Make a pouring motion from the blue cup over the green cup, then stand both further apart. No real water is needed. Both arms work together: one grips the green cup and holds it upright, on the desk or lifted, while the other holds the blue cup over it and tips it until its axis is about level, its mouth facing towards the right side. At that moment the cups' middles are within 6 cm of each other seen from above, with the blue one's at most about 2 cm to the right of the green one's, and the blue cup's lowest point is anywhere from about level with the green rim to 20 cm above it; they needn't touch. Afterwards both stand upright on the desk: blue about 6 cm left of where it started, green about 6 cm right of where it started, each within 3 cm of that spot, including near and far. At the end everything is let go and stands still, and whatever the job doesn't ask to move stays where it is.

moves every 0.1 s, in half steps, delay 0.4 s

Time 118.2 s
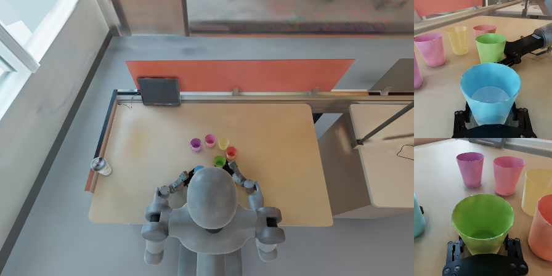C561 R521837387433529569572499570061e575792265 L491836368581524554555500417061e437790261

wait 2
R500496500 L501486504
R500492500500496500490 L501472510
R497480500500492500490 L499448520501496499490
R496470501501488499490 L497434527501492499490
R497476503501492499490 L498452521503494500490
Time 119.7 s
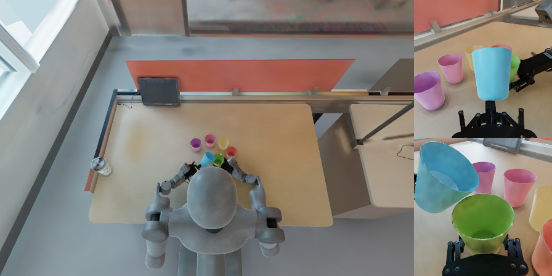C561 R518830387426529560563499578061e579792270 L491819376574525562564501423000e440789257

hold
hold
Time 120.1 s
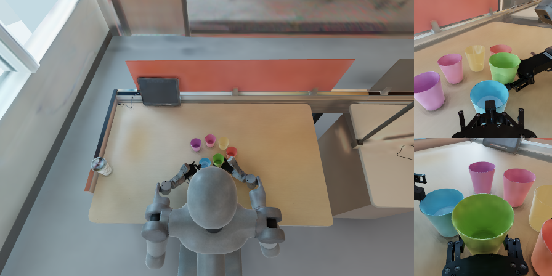C561 R518830387426529560563499578061e579792270 L491818376574525563564501424000e440789257

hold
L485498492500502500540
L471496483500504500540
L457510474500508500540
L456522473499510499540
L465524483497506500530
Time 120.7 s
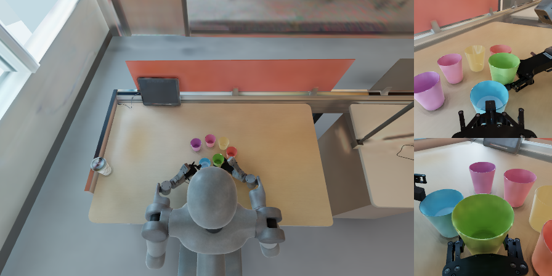C561 R518830387425529560563499578061e579792270 L491818375574525563564501423004e439789256

L485528495500504500518
L496532498500504500505
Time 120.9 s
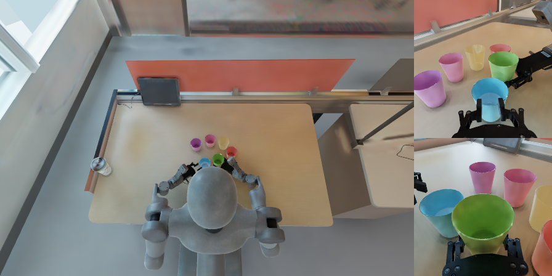C561 R518830387425529560563499578061e579792270 L488818373575524561563501422034e437788256

L497532500500504500500
L499524501500506500500
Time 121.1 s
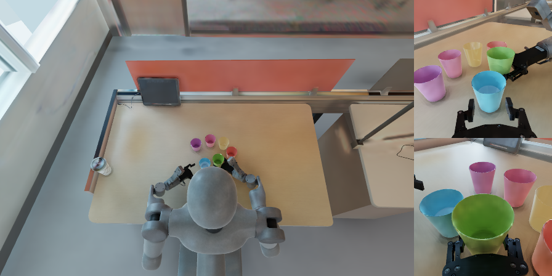C561 R518830387425529560563499578061e579792270 L484820371577524559560500420059e435788256

L499518501
L501512504
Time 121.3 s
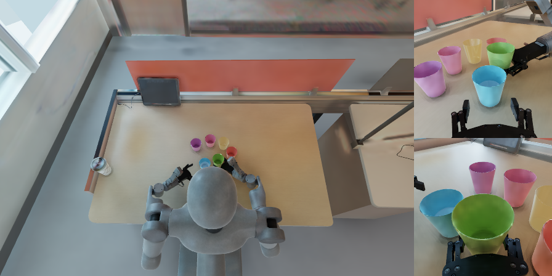C561 R518830387425529560563499578061e579792270 L483823370578524558560500420070e434788256

L504512502
L506514503501504499500
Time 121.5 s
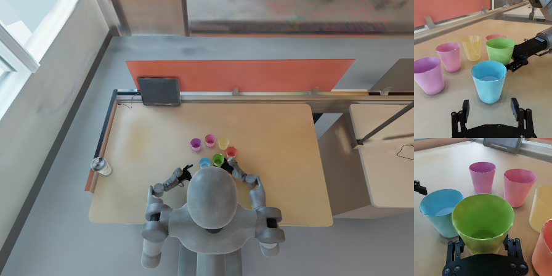C561 R518830387425529560563499578061e579792270 L482826370579524557558500419070e434788258

L508514503
L507514505
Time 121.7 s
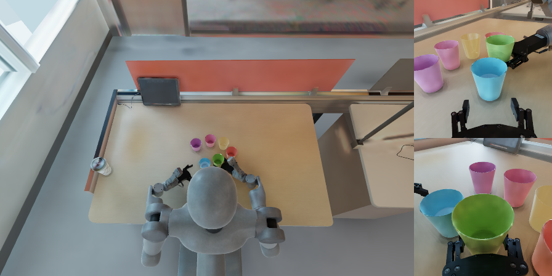C561 R518830387425529560563499578061e579792270 L482827371579524556558500418070e434789259

L504508502499502499500
hold
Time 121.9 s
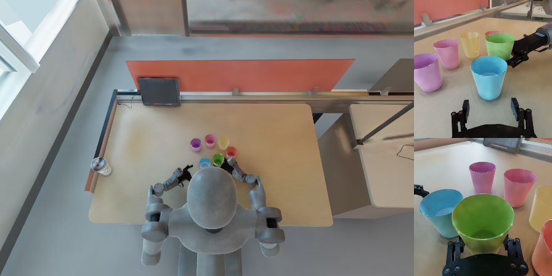C561 R518830387425529560563499578061e579792270 L482829371580524555557500418070e434789260

hold
hold
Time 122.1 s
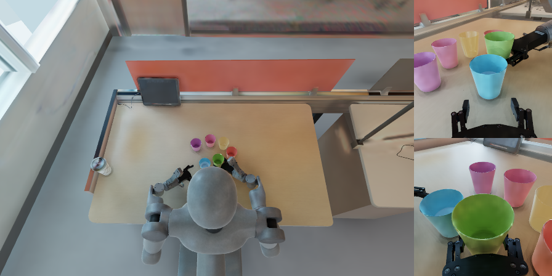C561 R518830387425529560563499578061e579792270 L483830371580524555556500417070e434789261

hold
L522510515
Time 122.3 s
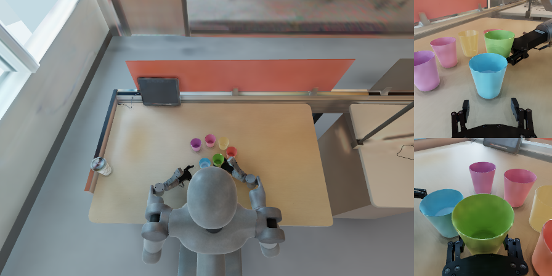C561 R518830387425529560563499578061e579792270 L483831371580524554556500417070e434789262

L541520527
L534512523
L529506520
L529508523
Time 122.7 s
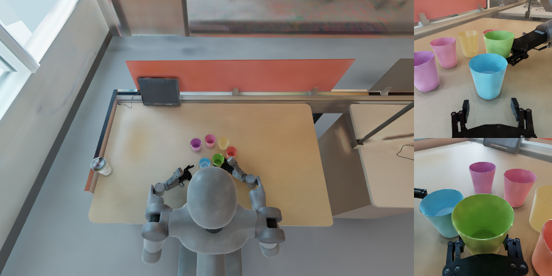C561 R518830387425529560563499578061e579792270 L484831372581524554556500417070e434790263

L533506521
L525506518
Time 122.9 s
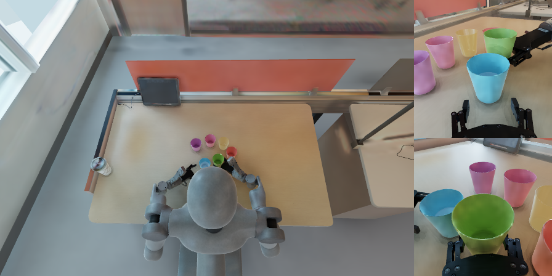C561 R518830387425529560563499578061e579792270 L488833374581524554555499417070e436791265

L521504514500502500500
L512502508
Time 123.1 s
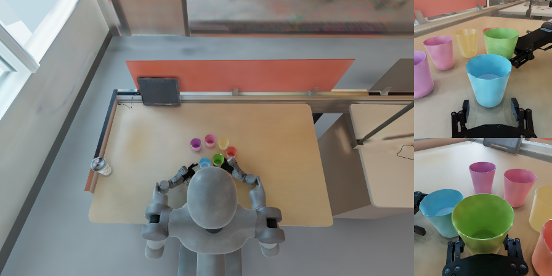C561 R518830387425529560563499578061e579792270 L491834376581524554556500417070e437791267

L510502508
L511504509
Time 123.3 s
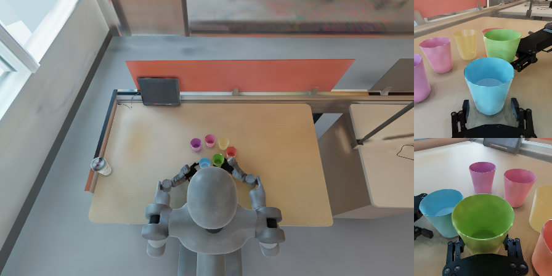C561 R518830387425529560563499578061e579792270 L494835378581524554556500417070e439792269

L514502509
L514502509e494500508
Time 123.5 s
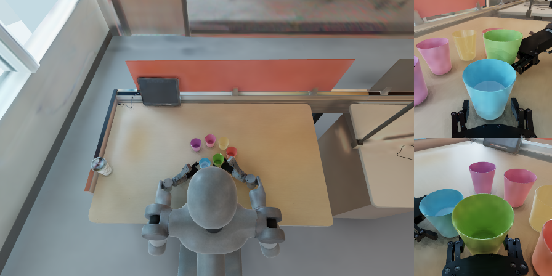C561 R518830387425529560563499578061e579792270 L495835379581524553555500416070e440792271

L514502509e492500510
L505502506
